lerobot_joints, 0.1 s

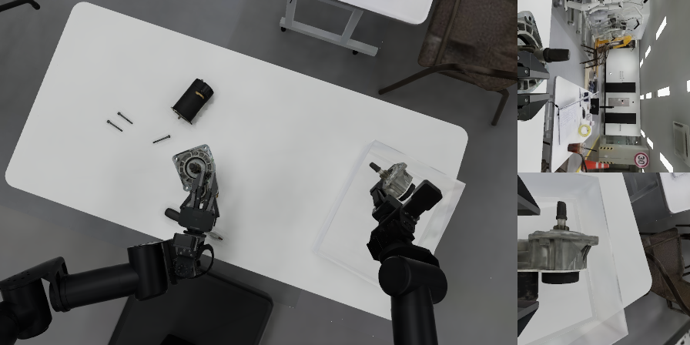R joints -62 -53 82 -71 -113 24 -36, 593 -399 111, 54 -15 -83, -31 -95 -3, 88. L joints -10 19 -58 -96 17 -6 66, 466 47 190, 99 16 0, 16 -99 0, 17. Camera 430 -98 1156, 9 4 -99, 36 -93 0
{"right_j1.pos": -62.2, "right_j2.pos": -53.2, "right_j3.pos": 82.5, "right_j4.pos": -71.3, "right_j5.pos": -112.6, "right_j6.pos": 24.3, "right_j7.pos": -36.0, "right_grip.pos": 82, "left_j1.pos": -9.7, "left_j2.pos": 19.4, "left_j3.pos": -58.4, "left_j4.pos": -96.1, "left_j5.pos": 17.2, "left_j6.pos": -5.6, "left_j7.pos": 66.1, "left_grip.pos": 16}

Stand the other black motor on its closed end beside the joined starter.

{"right_j1.pos": -62.2, "right_j2.pos": -53.2, "right_j3.pos": 82.5, "right_j4.pos": -71.3, "right_j5.pos": -112.6, "right_j6.pos": 24.3, "right_j7.pos": -36.0, "right_grip.pos": 83, "left_j1.pos": -8.4, "left_j2.pos": 22.3, "left_j3.pos": -59.1, "left_j4.pos": -103.1, "left_j5.pos": 17.2, "left_j6.pos": -1.6, "left_j7.pos": 67.9, "left_grip.pos": 16}
